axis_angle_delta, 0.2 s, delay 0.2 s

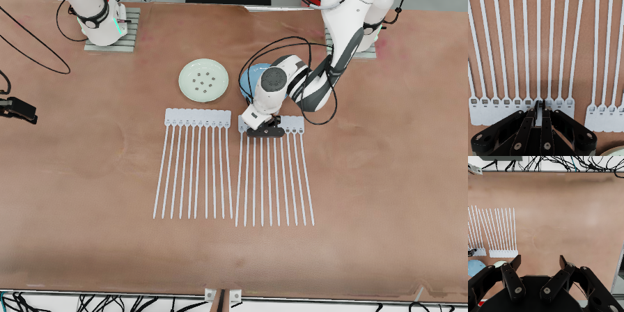R 579 -482 409, -9 0 -100, -3 -100 1, 89. L 412 125 16, -2 -1 -100, 1 -100 1, 12. Camera 860 20 1022, -31 1 -95, -2 100 1

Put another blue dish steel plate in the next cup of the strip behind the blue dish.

left position: 0.6 0.6 0.9; rotation: 0.23 -0.23 -0.94 2.2; gripper: 1.2
